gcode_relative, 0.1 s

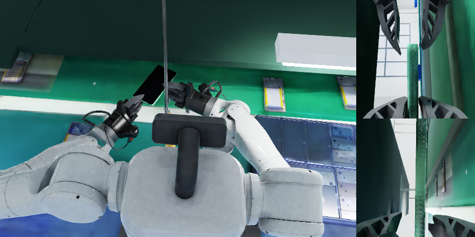R 474 100 152, 40 92 1, 0 1 -100, 29. L 433 177 149, 87 -50 0, 0 0 -100, 8. Camera -246 -12 1044, 56 5 -83, 10 -100 0

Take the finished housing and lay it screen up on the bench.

T1 G91 G1 X1.0 Y2.4 Z-0.1 A0.0 B0.0 C0.0 S27.7
T2 G91 G1 X0.0 Y0.0 Z0.0 A0.0 B0.0 C0.0 S0.0
